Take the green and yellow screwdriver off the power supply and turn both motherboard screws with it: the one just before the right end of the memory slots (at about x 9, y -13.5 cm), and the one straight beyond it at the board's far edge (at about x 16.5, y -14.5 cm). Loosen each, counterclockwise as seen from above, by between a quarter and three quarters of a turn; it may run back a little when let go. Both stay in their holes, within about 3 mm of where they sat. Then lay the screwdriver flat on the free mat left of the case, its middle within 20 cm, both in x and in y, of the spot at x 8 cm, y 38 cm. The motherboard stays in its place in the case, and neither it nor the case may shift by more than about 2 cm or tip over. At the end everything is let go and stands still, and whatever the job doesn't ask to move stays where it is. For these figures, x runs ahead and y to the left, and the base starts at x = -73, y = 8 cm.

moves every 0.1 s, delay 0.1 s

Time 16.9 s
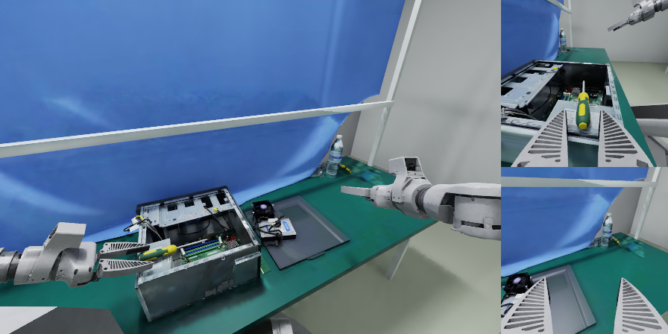C527 R593591387498547588600503501119e595593250 L431619344577546545551499414058e379540231 E500527

L505500503
L503498501
L501498501
L501498501
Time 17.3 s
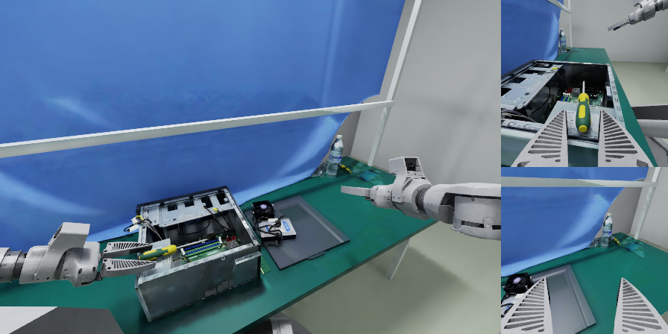C527 R593591387498547588600503501119e595593250 L432620344577545545551500414058e379540231 E500527

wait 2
L502500500501501500460
L503501501501501500460
L501501501501501500460
L500500501500500500474
